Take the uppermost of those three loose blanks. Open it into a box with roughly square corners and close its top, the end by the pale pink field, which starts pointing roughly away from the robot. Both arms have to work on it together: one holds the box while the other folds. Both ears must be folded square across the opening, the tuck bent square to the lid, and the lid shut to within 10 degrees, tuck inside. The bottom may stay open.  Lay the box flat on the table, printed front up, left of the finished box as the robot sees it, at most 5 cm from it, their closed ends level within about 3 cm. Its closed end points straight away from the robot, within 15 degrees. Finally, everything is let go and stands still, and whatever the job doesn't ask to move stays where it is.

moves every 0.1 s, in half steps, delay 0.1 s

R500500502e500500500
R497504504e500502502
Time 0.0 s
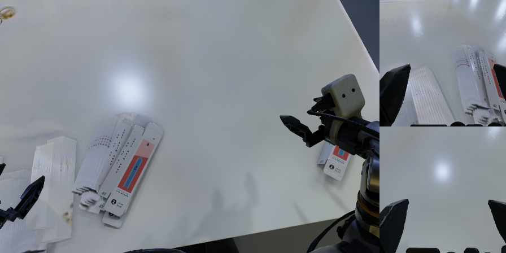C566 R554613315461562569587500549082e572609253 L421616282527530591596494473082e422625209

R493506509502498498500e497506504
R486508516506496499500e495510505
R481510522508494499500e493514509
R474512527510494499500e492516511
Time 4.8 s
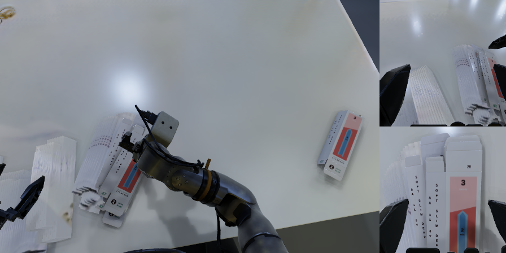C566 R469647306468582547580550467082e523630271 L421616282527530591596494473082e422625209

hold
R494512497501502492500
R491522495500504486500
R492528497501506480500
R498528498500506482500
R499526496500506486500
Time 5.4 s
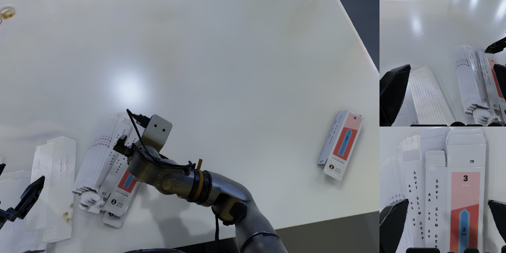C566 R467649305474584548583545467082e521629272 L421616282527530591596494473082e422625209

R500520498499504490500
R500516500499504492500
R499516504499504492500
R497516504501504490500
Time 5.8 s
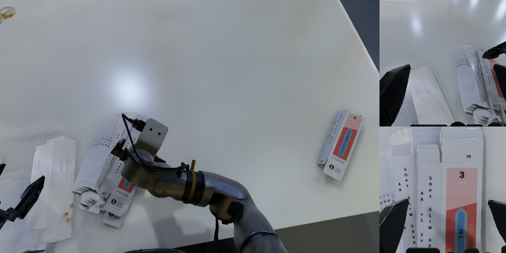C566 R466653304480586548586539466082e519627272 L421616282527530591596494473082e422625209

R499512506501504492500
R501508506503504494500
R503504506
R501500504
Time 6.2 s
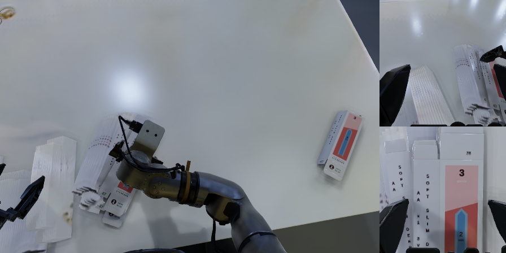C566 R466654304483586548587536465082e517627272 L421616282527530591596494473082e422625209

R503500505
R503500505
R503500505
R503500505
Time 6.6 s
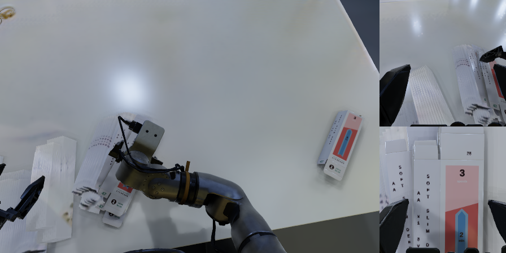C566 R466654304484586549587536465082e517627272 L421616282527530591596494473082e422625209

hold
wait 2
R500502502
R498506502
R496508501
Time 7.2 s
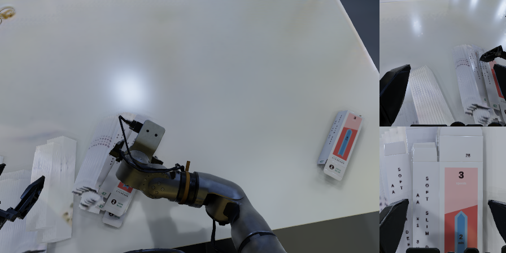C566 R466655305484586549586536465082e517628271 L421616282527530591596494473082e422625209

R496508499e490516485
R496506497e489518480
hold
R502498502500500498489
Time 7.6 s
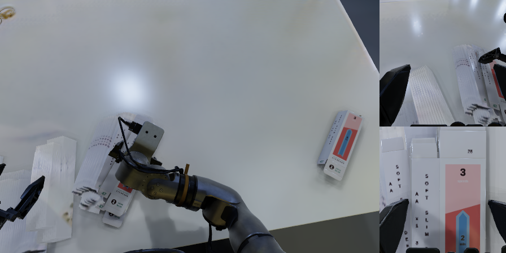C566 R465656305484586549586536464082e516629270 L421616282527530591596494473082e422625209

R498500498500500500489
R499502496498500500493
hold
hold
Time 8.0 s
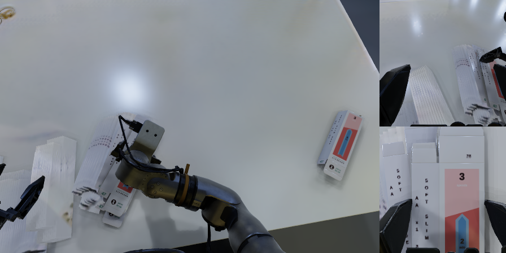C566 R465656305484586549586536464074e516628270 L421616282527530591596494473082e422625209

hold
R500502498500500500507
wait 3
R502490498
R504480499
R505454507505488507500
R508440513508480513500
R506446513508480513500e527502506
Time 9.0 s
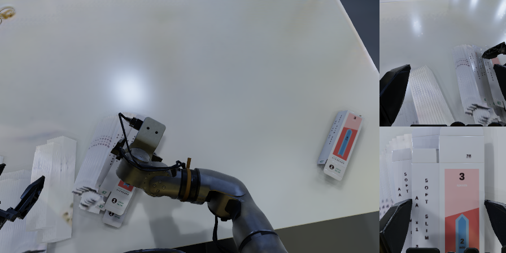C566 R467650307481584551587538469074e519625274 L421616282527530591596494473082e422625209

R504444515513474510500e522504501
R510446517518468504500
R517444523524462499500
R514452514523458497500
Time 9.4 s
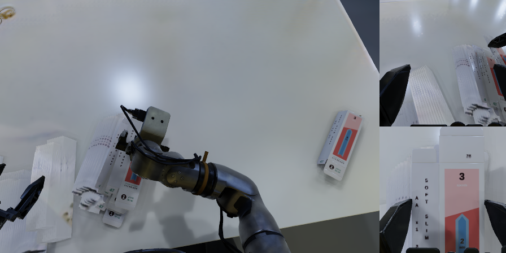C566 R469642309470579553590543488074e524626275 L421616282527530591596494473082e422625209

R515458510525458495500
R517460510525460493500
R517462510527460492500
R519466511527462492500
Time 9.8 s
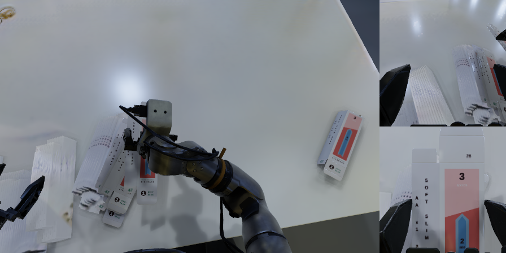C566 R472636311460573555591539515074e526627274 L421616282527530591596494473082e422625209

R517468506528462490500
R520472505528462490500
R520474505530462488500
R525480507530464486500
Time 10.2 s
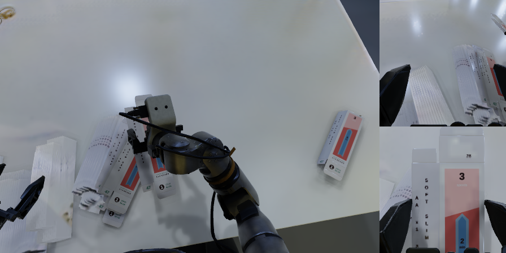C566 R474631311451566556586529541074e526628273 L421616282527530591596494473082e422626209

R525484505530466486500 L514504502
R520482499530466486500 L525508505500504498500
R515480496530464488500e554476515 L541512508502506498490
R515482496530464486500e555476513 L549512509502508498490
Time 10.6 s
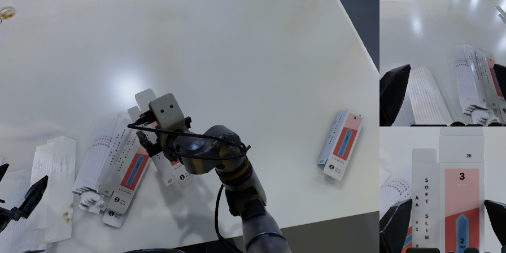C566 R478629312444561556578514561074e530627274 L423617283528530591596494473079e423627209

R518486498532468484500 L555514510502510498487
R511486493532466486500 L561514510502514498492
R518486498534470486500 L563516511503514496488
R528488504536474485500e569478495 L565516511503516496491
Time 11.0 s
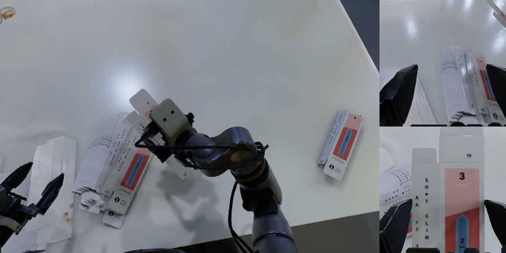C566 R480627311437555555564495577074e539624274 L433620284533528590594493467064e425631211

R528490504536474485500e588464490 L567516511503518496487
R520490501536472487500 L569516511503520496490
R505490491534468490500 L571514512505520495486
R512488498538472491500 L571512512507522495490
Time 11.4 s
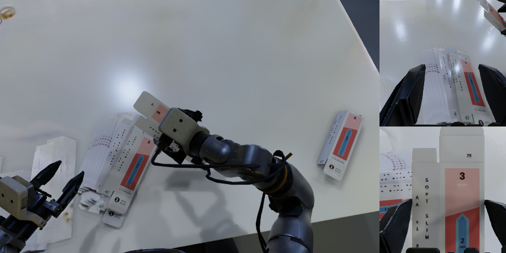C566 R485627311433550556549474583074e551620272 L443623286543526587590491458048e427635213

R514486498538474491500 L571512510507522495485e509512505
R516486498540474489500 L567512511507522495489e507508505
R516486498542476490500 L567510511507524495489
R518486498542476490500 L565508511507524493494
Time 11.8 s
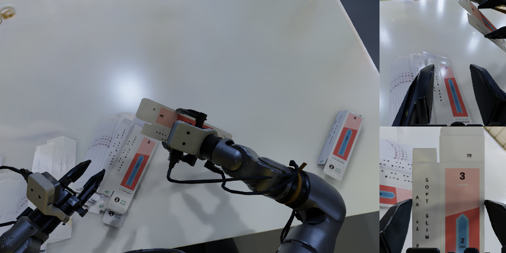C566 R489627310428543555534453581074e561616266 L454625288554521581584489447032e429637215

R518486498544476490500 L565508509509524493500
R520486501544476490500 L566508505507524493500
R522490501544478490500 L564506505507524495500
R524490501544480490500 L562504504507524495500
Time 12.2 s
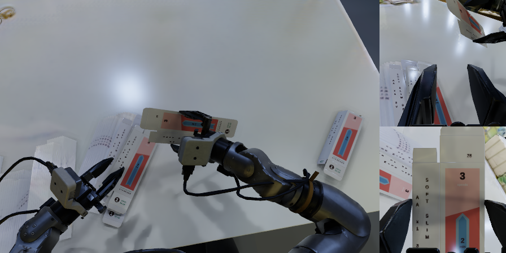C566 R492626309423535553520434572074e567614260 L464627289565516575576487437029e430640217

R524492499546480490500 L556504504507522495500e500504516
R524494499546482490500 L554504503507522495500e500502516
R526496500545482492500 L550500503507520495500
R528496500547484492500 L548498502507518495500
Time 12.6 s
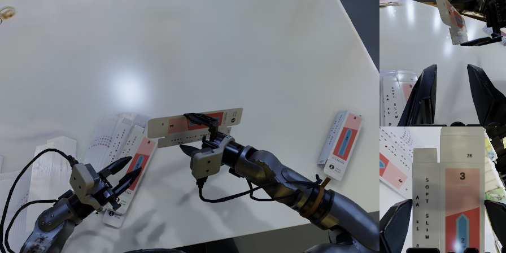C566 R496627308418526552508417555074e570613255 L473628291573512567568487428029e431641220

R530500500547484492500 L546498500507516495500
R530500500545486492500 L542498500506514497500
R524498501531490494500 L531496498505510497500
R522498503527494498500 L525494497504508499500
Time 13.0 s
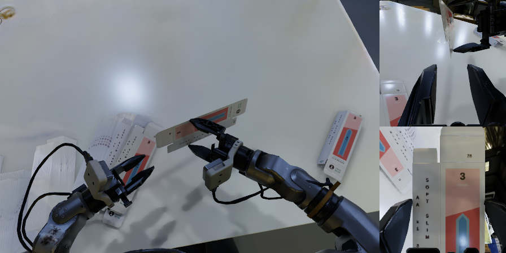C566 R499628307414517549501406534074e572613252 L479629291578509562563487423029e432642223

R522500503526496500500 L523494497504508499500
R524502503526496500500 L522492499504508499500e495496509
R520500503522496499500e502492498 L518494498504506499500e493496507
R520500505520496499500 L518492498505506497500
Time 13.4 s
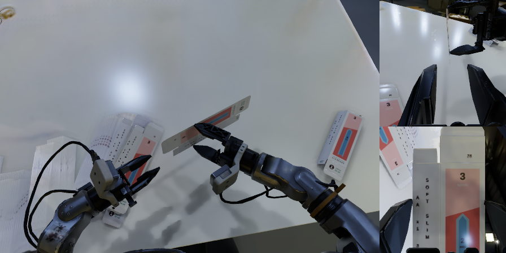C566 R502629306412510547500402521074e572613251 L481629291579510560561488422029e432642225

R520504503518498498500 L520490499505506495500
R522504505518498500500 L520490499505506497500
R516502504512500502500 L514492498
R511498508506502501500 L510492499
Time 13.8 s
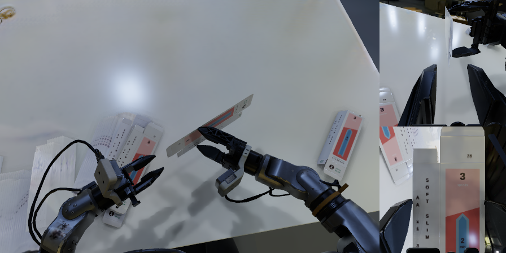C566 R503630305411505545500401511074e572613251 L483629291581508558559487420029e432642225

R509496507 L506492499
R509494509 L506492499
R509494509 L506490499
R509494507 L506490499
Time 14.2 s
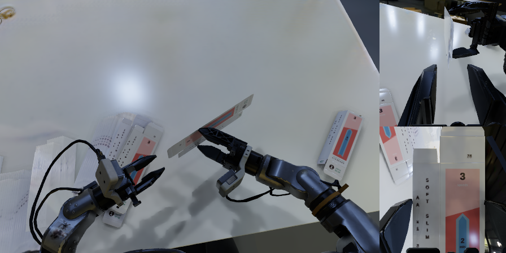C566 R504630305411505545500401511074e572613250 L483629291581508558558487420029e432642225

R507494507 L506492499
R505496505 L504494499
R503496505
hold
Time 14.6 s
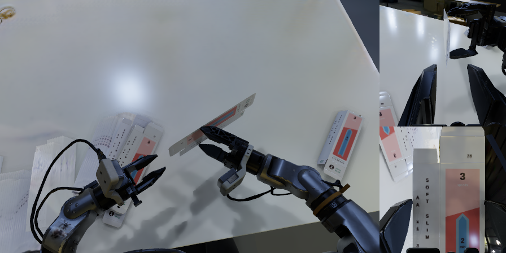C566 R504629306411505546500401511074e572613250 L484628291581507558558488419029e432642226

hold
hold
hold
L512498514
L521496525
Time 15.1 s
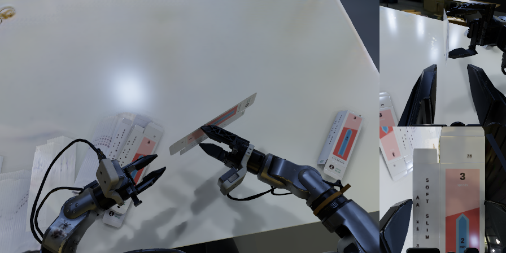C566 R505629306412505547500401511074e572613250 L484627291581506558558489419029e433642228

L525500528496502501500
L521510523494500503500
L520512517494500503500
L516512514
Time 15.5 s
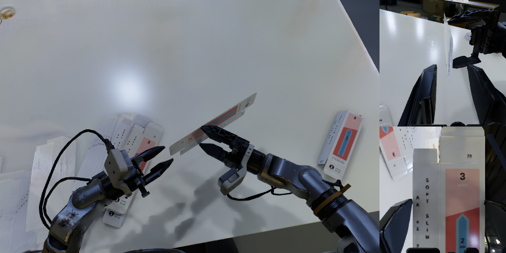C566 R505629306412505546500401511074e572613250 L489626295582506557557489419029e434643233

L515510512
L513508512
L509508509
L507508509498500500487
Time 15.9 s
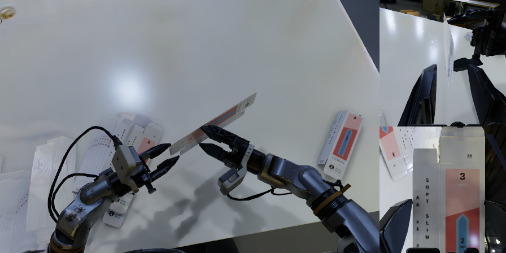C566 R505629306412505546500401511074e572613250 L491627297582507557557488419029e436643236

L509506509498500500487
L507502509500500500492
L503502505500498500482
L499504504500498502483
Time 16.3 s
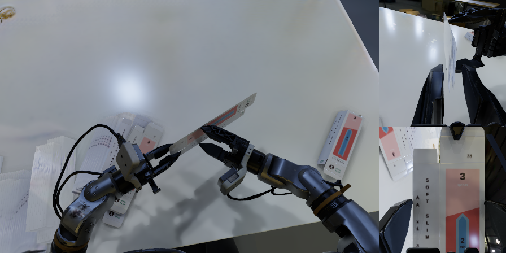C566 R505629306412505546500401511074e572613250 L492627298582507557557488419007e436644237

L500502502500500500494
hold
hold
hold
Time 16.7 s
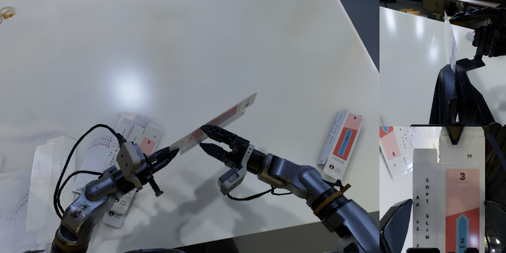C566 R505629306412505547500401511074e572613250 L493628298582507557557488419002e437644237

hold
hold
hold
hold
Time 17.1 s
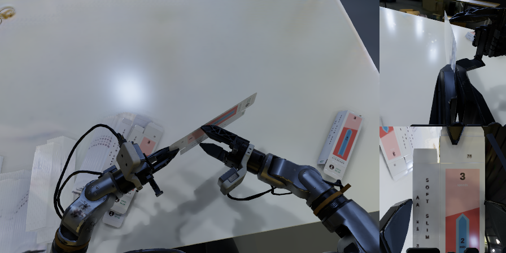C566 R505629306412505547500401511074e572613250 L492628298582507557557488419002e436644237

R498500498500500500514
R498500498500500500508
R500500500500500500506
hold
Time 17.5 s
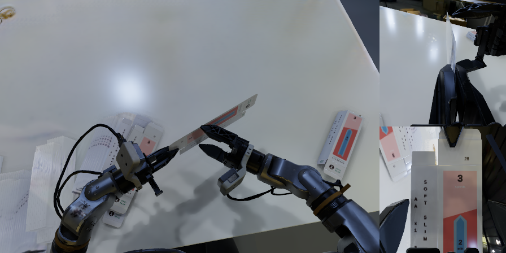C566 R504629306411505546500401510081e572612250 L492628298582508557558488419002e436644237

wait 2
R505500497495500495500
R509500493487498492500
R501492492478492487500
R489484494474488486500
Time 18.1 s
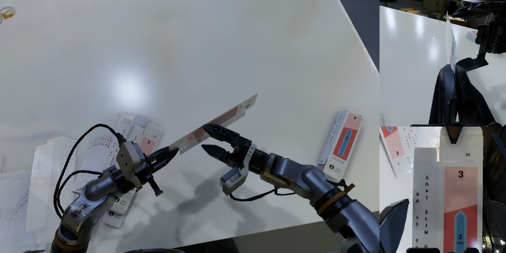C566 R506629306412512545495401516081e572610251 L492628298582508557558488419002e436644237

R480490497470484486500
R480504497469484488500
R484510500471486490500
R486514498473488490500
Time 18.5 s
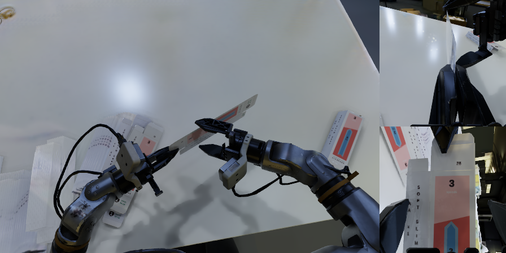C566 R502627306409526534485406530081e571608255 L492628298582508557557488419002e436644237

R488512500475488491500
R486514500477488491500
R490512501481492493500
R494508499488496496500
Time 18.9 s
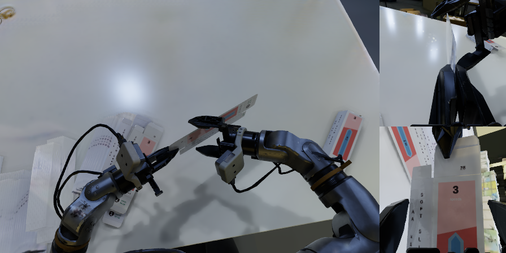C566 R500629306409534524477411540081e569608259 L492628298582508557558488419002e436644237

R498504500494498499500
hold
hold
hold
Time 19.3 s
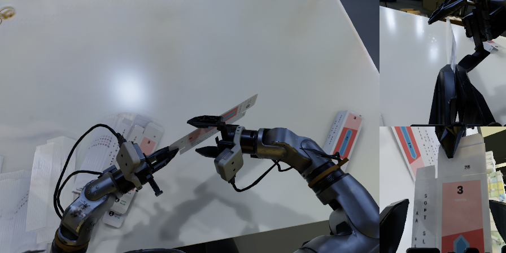C566 R500630306409535522476413542081e568608260 L492628298582508557558488419002e436644237

hold
hold
hold
R497504504502504500500
R493510509504508503500
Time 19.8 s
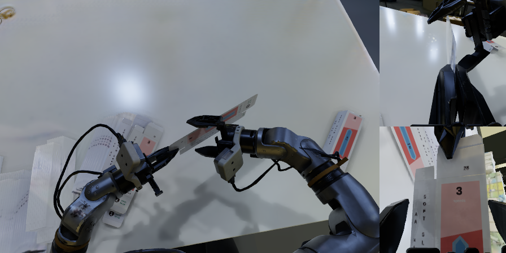C566 R499630306409535522477412542081e568609260 L492628298582508557558488419002e436644237

R493514509504506501500
R493512507
R499506504502500498485
R501506504502502498485
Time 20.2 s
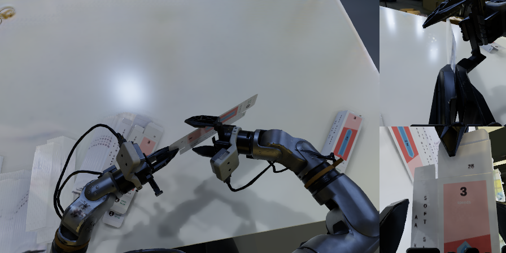C566 R498631307409534525478412542078e568610261 L492628298582508557558488419002e436644237

R499500508515502508488
R494496511528502518494
R492490515533498523490
R490486515533494523491
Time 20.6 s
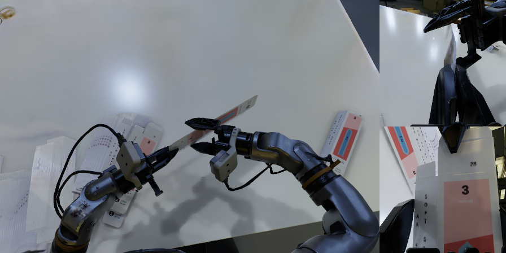C566 R497631309407523529486406532067e566613261 L492628298582508557558488419002e436644237

R490484513530490520485
R493488509526488516489
R493490505520486513487
R495494503515484508492
